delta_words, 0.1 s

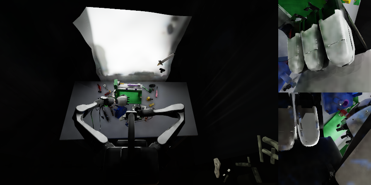R -103 1195 432, -96 27 9, -28 -88 -39, 96, tips 33 137 69, 38 12 79, 26 76 4, 40 74 -8, 53 73 -26. L -131 1268 657, 2 99 14, 100 -2 -2, 10, tips 37 -90 68, 36 -53 70, 20 -73 12, 33 -72 -2, 47 -71 -16. Camera 1301, 2 86 51, 100 -2 0

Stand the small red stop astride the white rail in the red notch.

R right 0 tipaway 0 L down 4 near 1 tipnear 1 open 15t500497501i500501500
